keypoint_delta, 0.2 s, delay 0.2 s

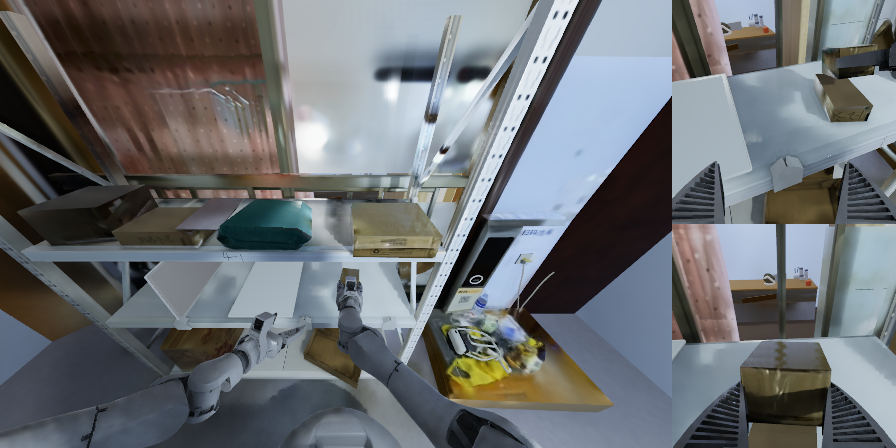R 66 697 580, 7 46 89, 100 1 -8, 79. L -175 704 403, 30 58 76, 93 0 -37, 117. Base. Camera 838, 0 54 84, 100 -1 0

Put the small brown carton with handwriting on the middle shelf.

R501507500511499499489498500 L500500500504500498496500502 B500500500
